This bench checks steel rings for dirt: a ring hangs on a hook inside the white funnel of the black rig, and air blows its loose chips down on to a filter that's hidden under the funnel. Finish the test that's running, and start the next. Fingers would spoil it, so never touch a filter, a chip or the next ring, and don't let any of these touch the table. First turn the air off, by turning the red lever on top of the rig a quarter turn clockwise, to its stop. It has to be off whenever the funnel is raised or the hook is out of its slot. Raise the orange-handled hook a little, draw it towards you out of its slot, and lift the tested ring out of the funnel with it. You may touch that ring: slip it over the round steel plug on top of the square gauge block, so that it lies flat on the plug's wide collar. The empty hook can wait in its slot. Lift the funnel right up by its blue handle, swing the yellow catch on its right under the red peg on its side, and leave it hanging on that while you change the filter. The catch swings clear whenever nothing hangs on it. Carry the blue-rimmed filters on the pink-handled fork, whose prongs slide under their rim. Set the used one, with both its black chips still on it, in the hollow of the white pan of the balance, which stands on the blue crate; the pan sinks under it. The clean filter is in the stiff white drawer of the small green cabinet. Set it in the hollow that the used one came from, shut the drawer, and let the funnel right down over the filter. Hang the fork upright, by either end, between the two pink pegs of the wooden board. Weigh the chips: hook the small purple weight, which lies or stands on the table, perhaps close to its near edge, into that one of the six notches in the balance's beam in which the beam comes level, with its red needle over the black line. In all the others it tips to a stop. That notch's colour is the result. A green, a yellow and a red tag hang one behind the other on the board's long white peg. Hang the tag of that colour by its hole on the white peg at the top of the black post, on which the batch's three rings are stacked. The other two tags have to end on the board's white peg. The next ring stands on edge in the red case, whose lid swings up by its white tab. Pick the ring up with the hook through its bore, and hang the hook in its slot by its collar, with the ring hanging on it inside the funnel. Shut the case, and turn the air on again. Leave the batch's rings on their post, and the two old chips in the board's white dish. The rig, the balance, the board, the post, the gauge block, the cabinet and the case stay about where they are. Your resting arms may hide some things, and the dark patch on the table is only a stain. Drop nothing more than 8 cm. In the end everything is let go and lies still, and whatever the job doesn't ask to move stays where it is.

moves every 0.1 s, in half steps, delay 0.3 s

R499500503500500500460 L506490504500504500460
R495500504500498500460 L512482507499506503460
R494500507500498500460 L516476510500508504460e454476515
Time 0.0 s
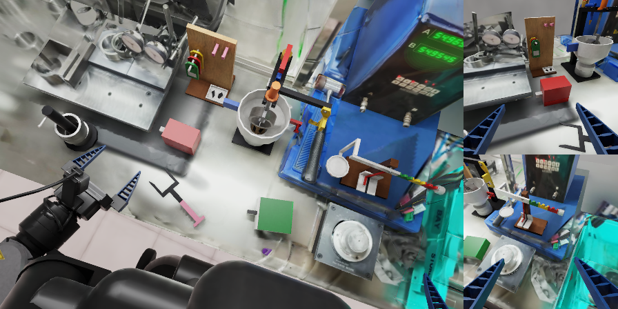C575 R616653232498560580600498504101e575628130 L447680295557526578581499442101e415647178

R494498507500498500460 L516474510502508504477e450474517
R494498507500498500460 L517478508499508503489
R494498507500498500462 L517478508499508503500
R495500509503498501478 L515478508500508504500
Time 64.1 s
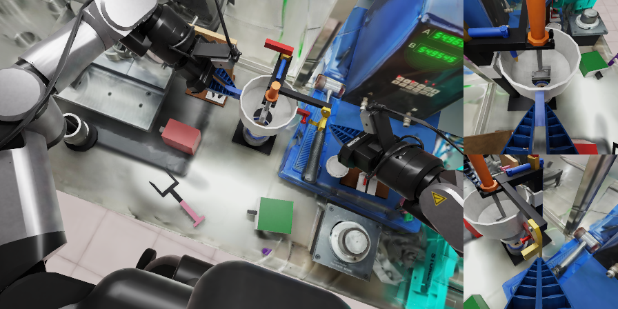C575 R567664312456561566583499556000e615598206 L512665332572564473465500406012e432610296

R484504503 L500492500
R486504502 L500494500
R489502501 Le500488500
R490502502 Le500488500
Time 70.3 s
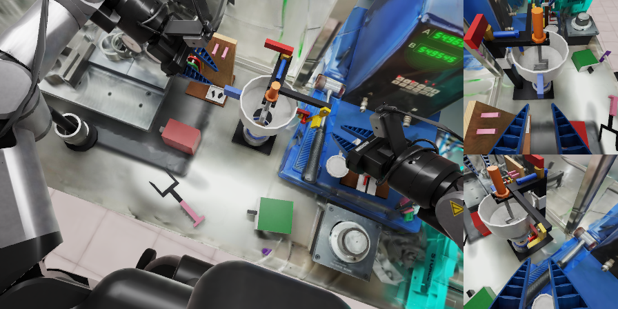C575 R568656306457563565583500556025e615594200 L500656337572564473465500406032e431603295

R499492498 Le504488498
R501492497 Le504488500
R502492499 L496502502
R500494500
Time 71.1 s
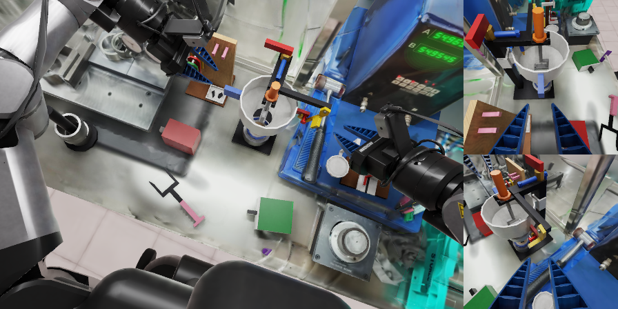C575 R568654306457563565583500556025e615593199 L500656337572564473465500406032e431602295

hold
hold
R491516485498492496500e500502500
R465552448491474486500e501510502
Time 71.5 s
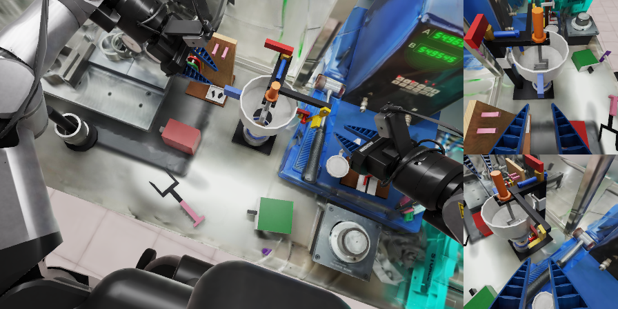C575 R568654306457563565583500556025e615593199 L500656337572564473465500406032e431602295

R440592404484454479500e503518505
R425602378482440480500e504522509
R433586381482442486500e503522507
R457554417489462494500e503516505
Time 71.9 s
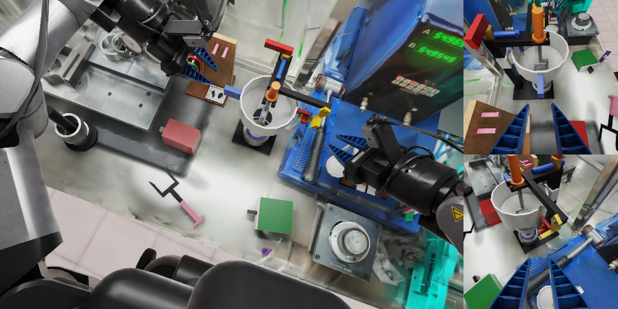C575 R562664295452570553570495571025e616594199 L500656337572564473465500406032e432602295

R482522466496486500500e501506502
R496506491
hold
hold
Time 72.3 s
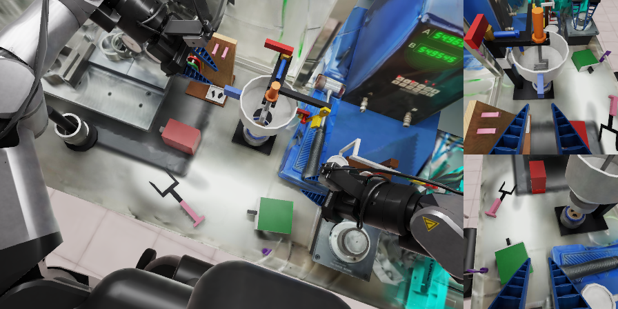C575 R552676278444577532547498588025e616597200 L500656337572564473465500406032e432602295

hold
R496538486497490495500e500512515
R487616449492464484500e497542546
R478672411488444479500e493568565
R477644413486452484500e491562553
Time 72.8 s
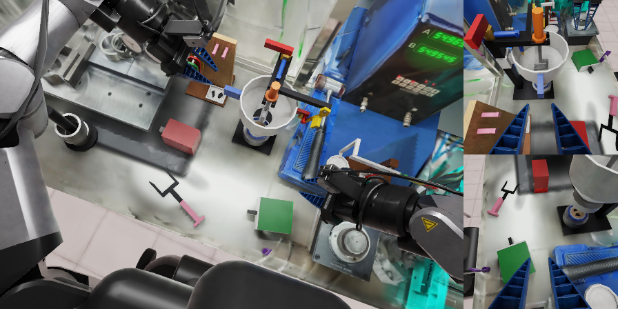C575 R552678277445578530544497590025e616600202 L500656337572564473465500406032e432602295

R488566455491480495500e496530524
R498514490
hold
hold
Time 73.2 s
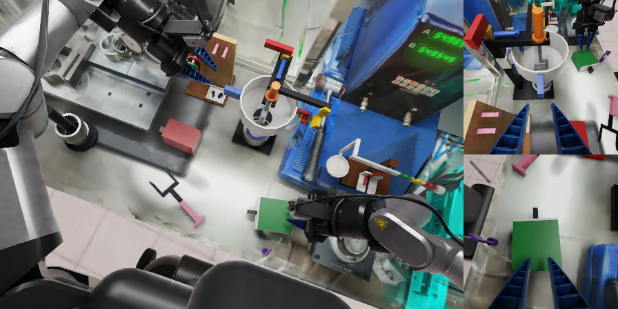C575 R549703264448585509516499599025e615608210 L500656337572564473465500406032e432602295

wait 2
L500506496e496502500
L501522484496500500500e488510499
L497542466488502499500e479526497
L497560451486502498500e469538495
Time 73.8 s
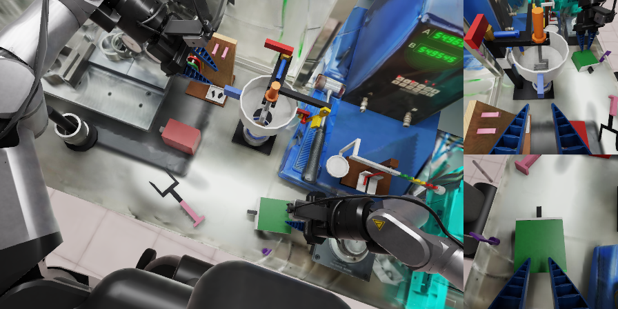C575 R549704263448585508515500599025e615608210 L500656337572564473465500406032e431603295

L497566437485502496500e456546490
L497566427486504493500e449552484
L496562420488504493500e445554477
L495552418489502492500e439552469
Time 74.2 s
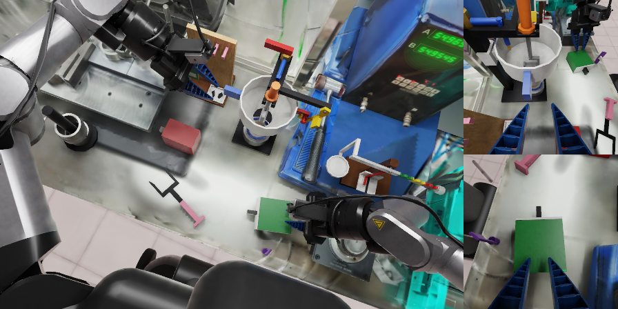C575 R549704263448585508515500599025e615608210 L500667327572560467464493407032e425609294

L493538419496502491500e436548462
L491528425500500491500e433542456
L491516429505498491500e435534451
L488506437507498492500e439524449
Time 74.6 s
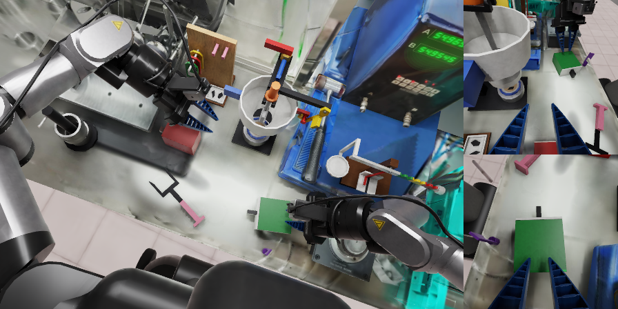C575 R549704263448585508515500599025e615608210 L500677313575555462461489408032e415618289

L487498444510498493500e446516450
L487494453513498494500e452510454
L489492459511498495500e460504457
L491492467510498498500e469502466
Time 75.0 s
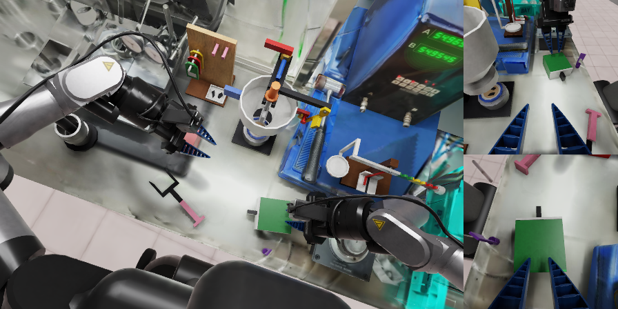C575 R549704263448585508515500599025e615608210 L499680298578552466462497408032e401624279

L493494475508500498500e477500473
L493494486e486498484
L496498495e495498494
hold
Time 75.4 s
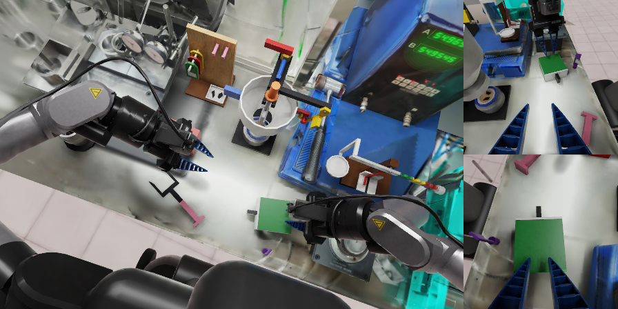C575 R549704263448585508515500599025e615608210 L497678291580552470462505407032e395626272

hold
hold
hold
L498506496e499500498
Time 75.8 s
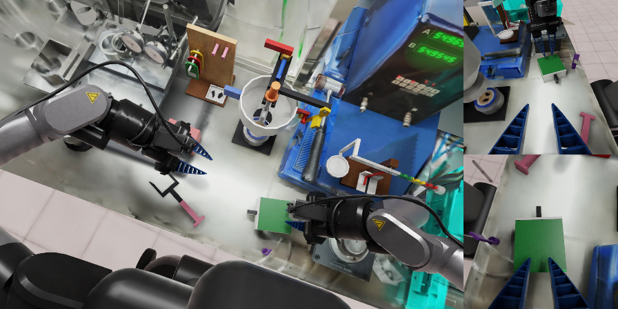C575 R549704263448585508515500599025e615608210 L497678291580552470462505408032e394626270

L502518490500500504500e501510497
L505538478499500507500e505524496
L513550467496500506500e507538492
L516562459493500510500e511548490
L520568453493498510500e513556485
L526570448495498509500e515562480
